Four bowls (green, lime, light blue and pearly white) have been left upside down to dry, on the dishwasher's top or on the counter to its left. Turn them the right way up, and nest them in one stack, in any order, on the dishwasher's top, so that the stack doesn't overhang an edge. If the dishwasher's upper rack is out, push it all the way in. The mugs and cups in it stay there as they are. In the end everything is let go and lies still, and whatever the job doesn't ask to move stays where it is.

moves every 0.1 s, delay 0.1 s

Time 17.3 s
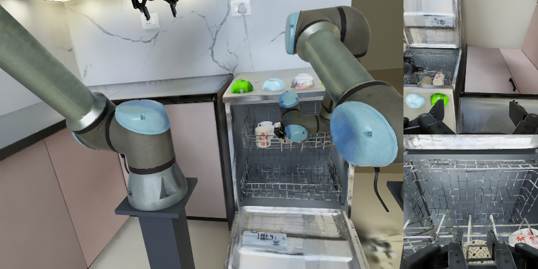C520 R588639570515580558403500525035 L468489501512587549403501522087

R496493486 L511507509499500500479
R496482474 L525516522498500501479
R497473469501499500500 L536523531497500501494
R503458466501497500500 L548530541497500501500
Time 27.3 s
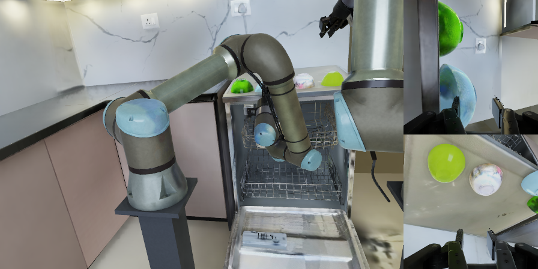C520 R623521558481564575403500475035 L562563557523460589490409461046

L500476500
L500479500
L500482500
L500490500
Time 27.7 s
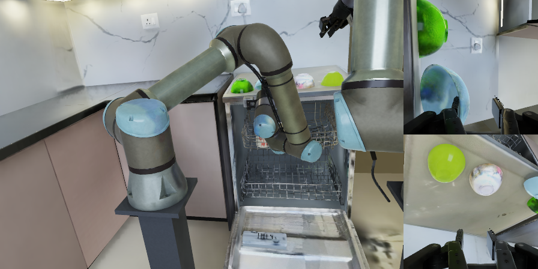C520 R623521558481564575403500475035 L562556557523460589490409461046

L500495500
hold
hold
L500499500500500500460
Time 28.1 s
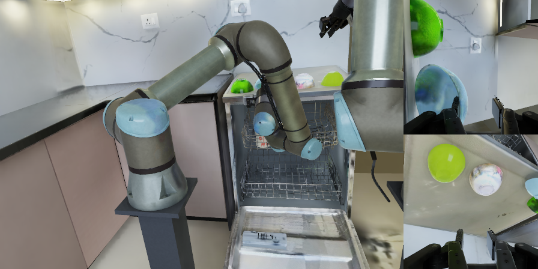C520 R623521558481564575403500475035 L562555557523460589490409461046

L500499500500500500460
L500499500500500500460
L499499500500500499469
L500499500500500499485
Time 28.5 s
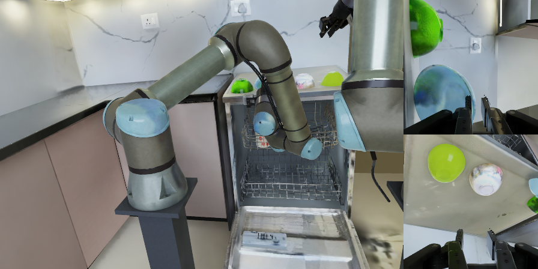C520 R623521558481564575403500475035 L562554557523460589490409461011

L500499500500500500494
L500499500500500500494
L500499500500500500495
L501497504498501498495
L502494508496503497495
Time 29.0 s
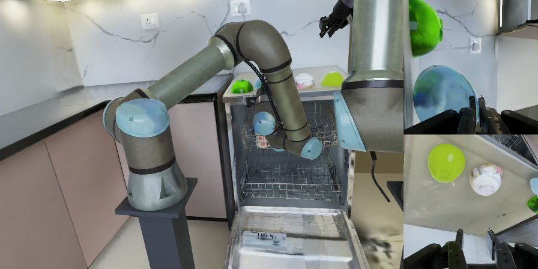C520 R623521558481564575403500475035 L562554557523460589490408461006

L503487516490507493495
L504483520485510490495
L504484523476513483495
L504489523470514480495
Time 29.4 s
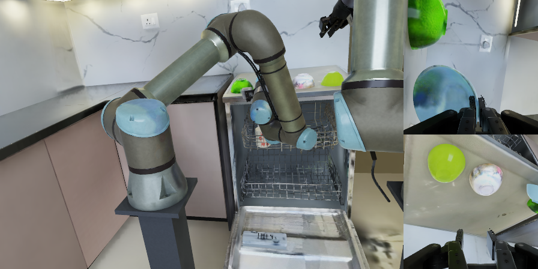C520 R623521558481564575403500475035 L564550562528470591478405476006

L502495522462514475495
L502499521459513473495
L501502518457508473495
L501502517458505475495
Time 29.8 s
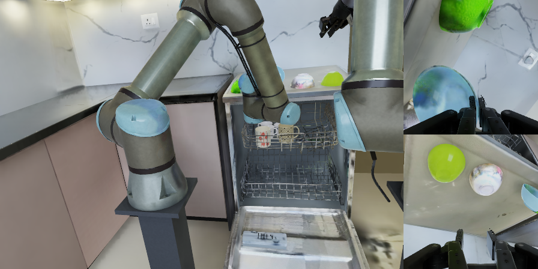C520 R623521558481564575403500475035 L565548570539504592450417525006

L500501516458501477495
L500501517457499478495
L501501517457494480495
L501500517456492481495
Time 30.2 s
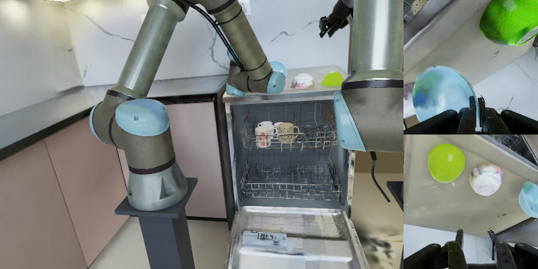C520 R623521558481564575403500475035 L565549576547539579432459560006

L501500517457488483495
L500500517456486485495
L501502518455482489495
L500504519453480491495
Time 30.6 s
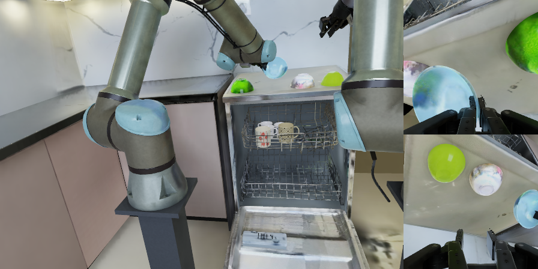C520 R623521558481564575403500475035 L565550582547568556419509558006

L501512521455478494495
L500520522457477497495
L501524522463478500495
L500523521466479502495
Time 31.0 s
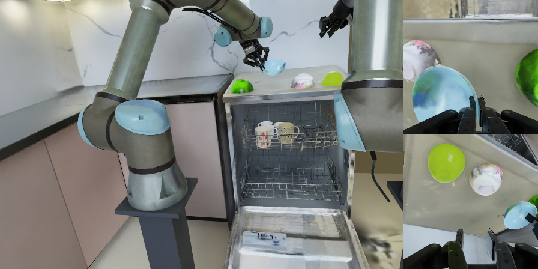C520 R623521558481564575403500475035 L566554590541588524409537520006

L500519515476485503495
L500514511483489503495
L500508505493496501495
L500504503497498500495
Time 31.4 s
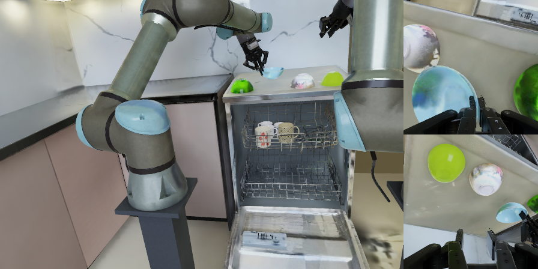C520 R623521558481564575403500475035 L566560595536593504407536491005

L500503500
hold
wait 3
L500506500501500501495
L499512500501500502495
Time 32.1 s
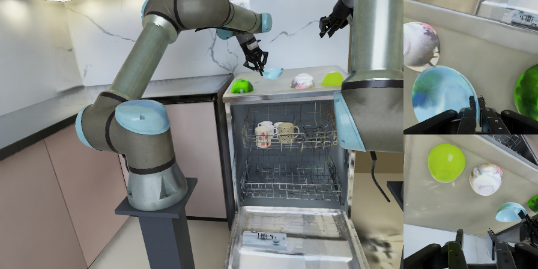C520 R623521558481564575403500475035 L566560595536593504407536491005

L499517500502500502495
L499518500
L499516500
L500511500
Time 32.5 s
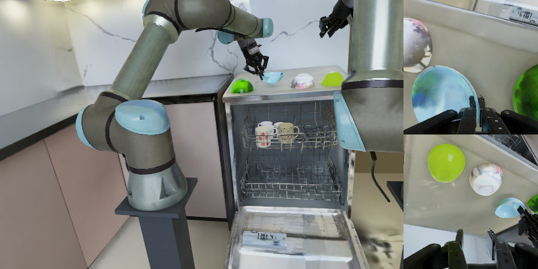C520 R623521558481564575403500475035 L565566595534594506407535492005

L500506500
L500504500
hold
hold
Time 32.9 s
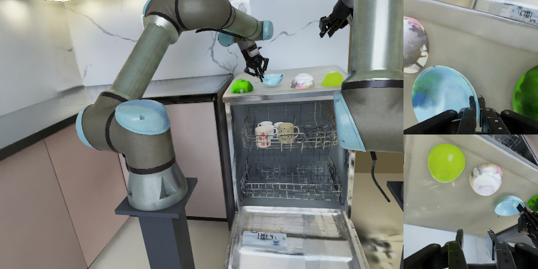C520 R623521558481564575403500475035 L565568595534594505407535492005

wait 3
L500500500500500500540
L500499500500500500540
L500499500500500500540
L500499500500500500540
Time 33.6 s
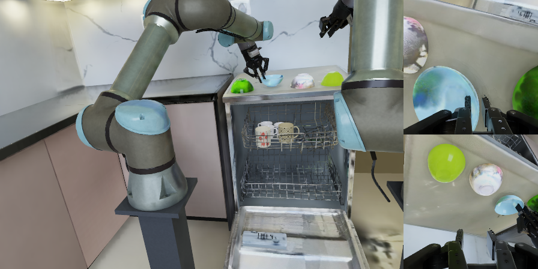C520 R623521558481564575403500475035 L565568595534594505407535491029

L498494500500500500537
L497490500500500500525
L492474499500500500513
L489460499
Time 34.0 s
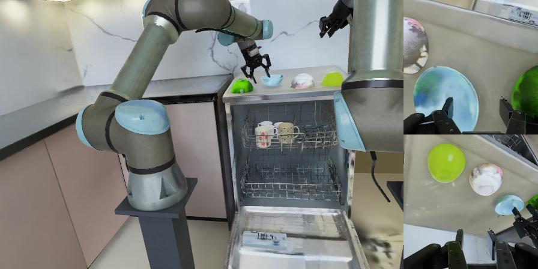C520 R623521558481564575403500475035 L565566595534594505406534491066

L489459498
L492468499
L496483499
L498491500
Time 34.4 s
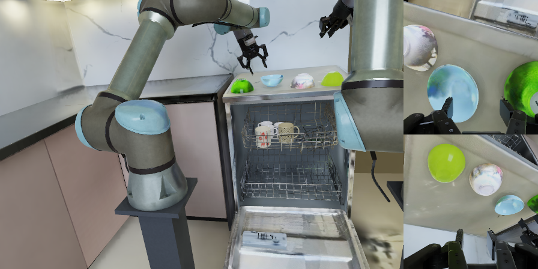C520 R623521558481564575403500475035 L561554594534594505407534491066

L499497500
L499498500
L499498500
L499498500
L499498500
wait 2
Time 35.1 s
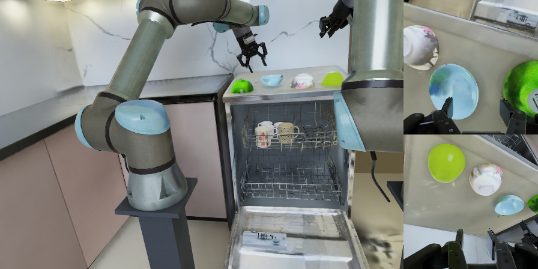C520 R623521558481564575403500475035 L561553594534594505407535491066

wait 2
L495501502503502503500
L489502505505504506500
L476505511510509512500
L467507515512512517500
L461507517514514519500
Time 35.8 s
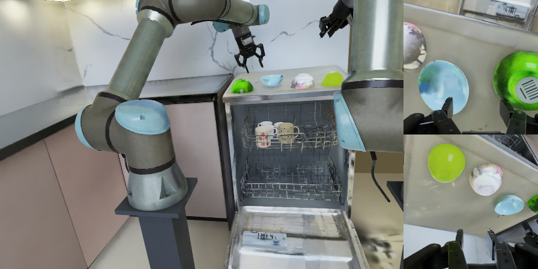C520 R623521558481564575403500475035 L555554597526596511403526500066

L463507516513514519500
L472506512510511514500
L481504509507508511500
L491502504503503505500
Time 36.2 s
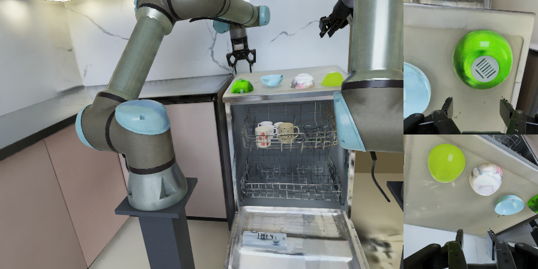C520 R623521558481564575403500475035 L543557602508597523402504518066

L497500501501502503500
hold
hold
hold
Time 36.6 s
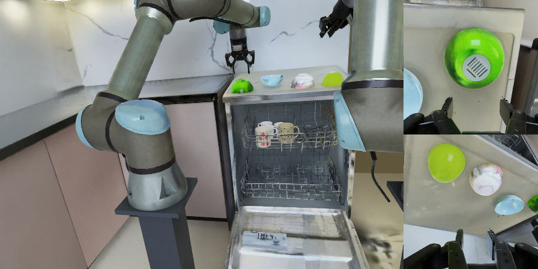C520 R623521558481564575403500475035 L541557603505597524402500521066

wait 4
L501511504
L502522509
L502534511
L501538510
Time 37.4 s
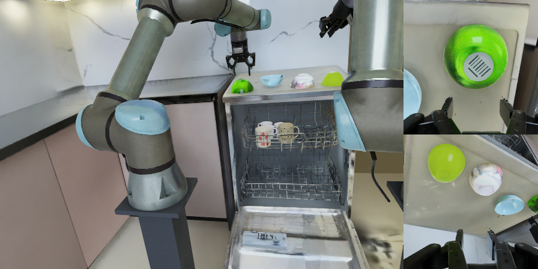C520 R623521558481564575403500475035 L542563605505597524402500521066

L499531498
L497523488
L495511475
L495502471
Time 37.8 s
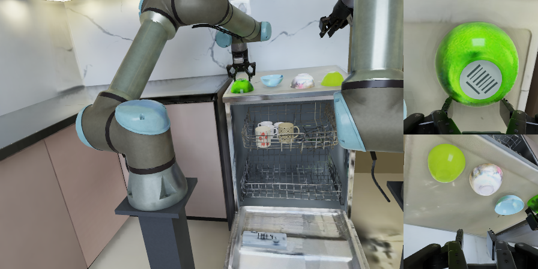C520 R623521558481564575403500475035 L542571603505597524402499521066

L495499469
L495499471
L496500478
L496500483
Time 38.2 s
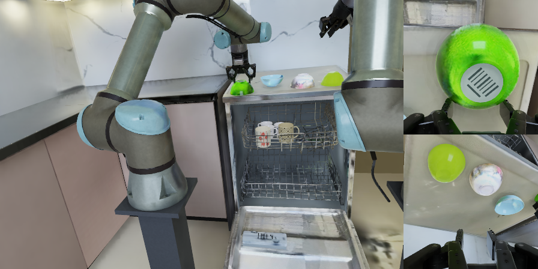C520 R623521558481564575403500475035 L540571593505597524402499521066

L498500489
L498500491
L499500495
L499500498
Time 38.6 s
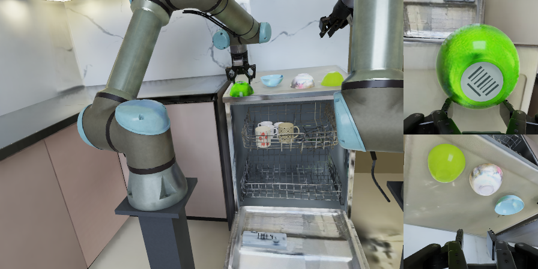C520 R623521558481564575403500475035 L539572589505597524402499521066

hold
hold
hold
hold
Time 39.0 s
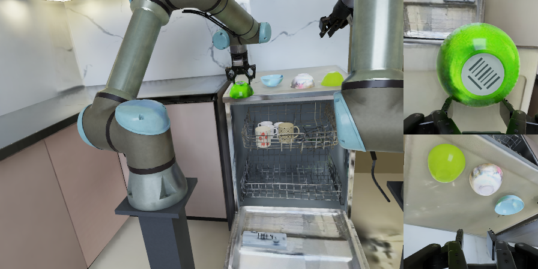C520 R623521558481564575403500475035 L539572589505597524402499521066

L500491501
L501482502
L500468498506505500500
L498462493511509500500
L494469478521518502500
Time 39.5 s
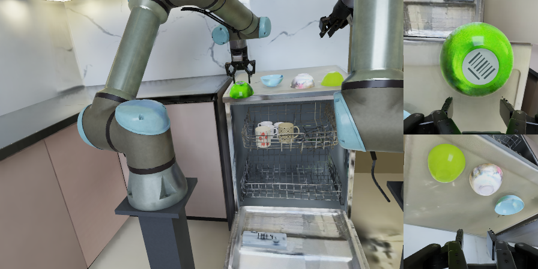C520 R623521558481564575403500475035 L539564588505596528403499524066

L492481469527522503500
L489490458534526507500
L489490457536526509500
L489492457536523512500
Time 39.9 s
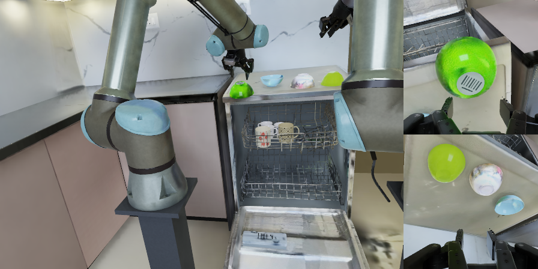C520 R623521558481564575403500475035 L535557575514578561415477548066

L490492460535521513500
L492498466534517515500
L493503470534516516500
L494512478533512517500
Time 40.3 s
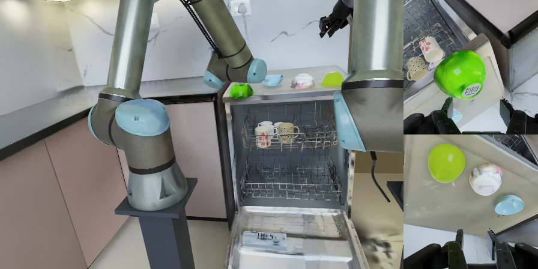C520 R623521558481564575403500475035 L532554562520548586434442548066

L495515482532510517500
L496519485533507518500
L496520483535506520500
L497525487536503521500
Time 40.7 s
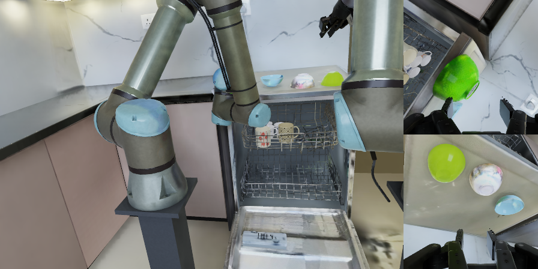C520 R623521558481564575403500475035 L530559556523513596455414522066

L498529490537500522500
L500536498537496521500
L501541502538494522500
L501535505529495516500
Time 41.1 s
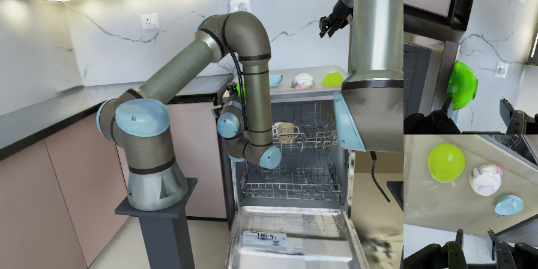C520 R623521558481564575403500475035 L530571554523473594480405477066

L500525503520496511500
L500511501508498504500
L500506501503499502500
L500502500
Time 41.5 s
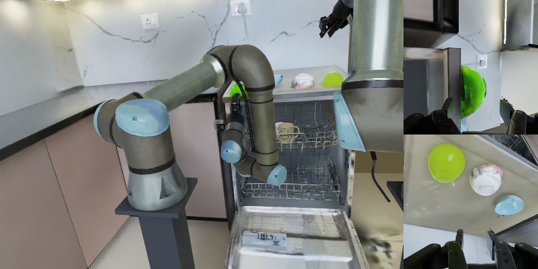C520 R623521558481564575403500475035 L530576555522459588489409460066

hold
hold
hold
L501499504500500501480
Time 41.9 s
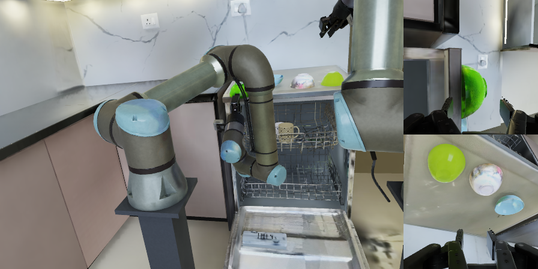C520 R623521558481564575403500475035 L530577555523459588489409461066

L502497508500500501480
L504494515500500500480
L505491518500500499495
L505489520
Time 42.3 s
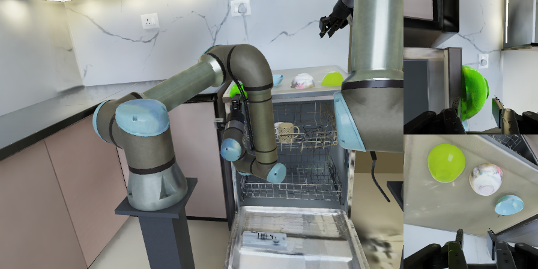C520 R623521558481564575403500475035 L531576558523460589490409461046

L505488519
L503483513
L502478507
L500474502
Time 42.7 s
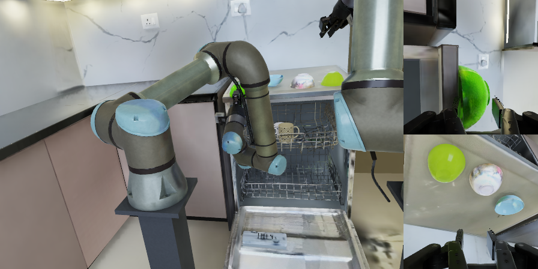C520 R623521558481564575403500475035 L533571564523459589490409461046

L500474501
L500474500
L500473500
L500473500
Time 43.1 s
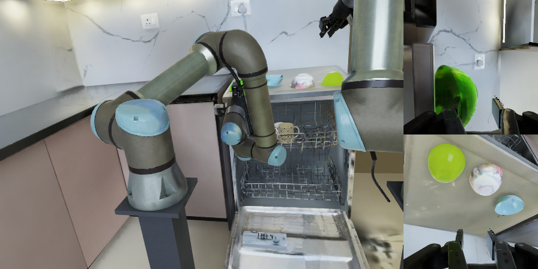C520 R623521558481564575403500475035 L533562564523459589490409461046

L500473500
L500478501
L500482501
L500491500
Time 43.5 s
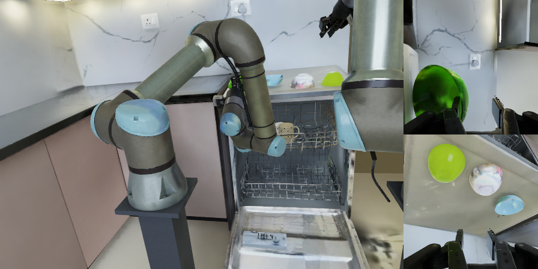C520 R623521558481564575403500475035 L533553564523459589490409461046

L500496500
hold
hold
L500499500500500500460
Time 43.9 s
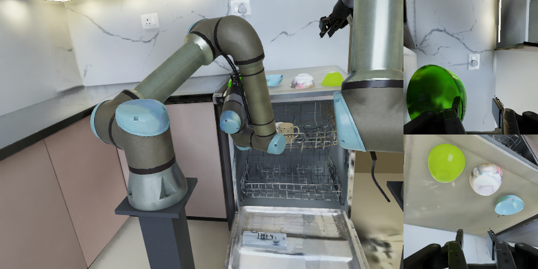C520 R623521558481564575403500475035 L533551564523459589490409461046

L500499500500500500460
L500499500500500500460
L500499500500500500469
L500499500500500500485
